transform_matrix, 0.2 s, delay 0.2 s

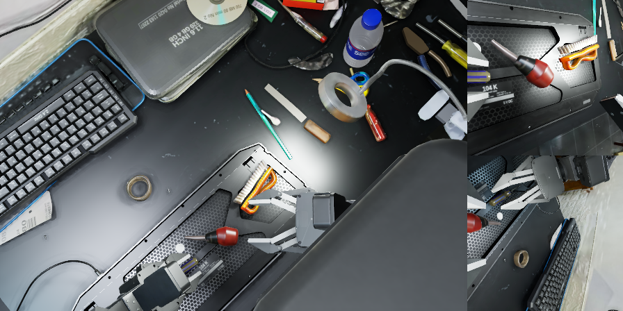R 191 -22 135, 62 64 -45, 72 -70 -1, 54. L 217 118 50, -6 -64 -76, -99 15 -5, 28. Camera 174 45 879, 16 -15 -98, -68 -73 0
right matrix: 0.319 0.716 0.621 0.191 0.316 -0.698 0.642 -0.022 0.893 -0.008 -0.449 0.135; gripper: 0.054
left matrix: -0.147 -0.987 -0.060 0.217 -0.750 0.151 -0.644 0.118 0.645 -0.049 -0.762 0.050; gripper: 0.028

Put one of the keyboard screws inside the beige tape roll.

right matrix: 0.318 0.716 0.621 0.191 0.316 -0.698 0.643 -0.022 0.894 -0.008 -0.449 0.135; gripper: 0.055
left matrix: -0.444 -0.887 -0.127 0.264 -0.733 0.441 -0.517 0.153 0.515 -0.137 -0.846 0.077; gripper: 0.024
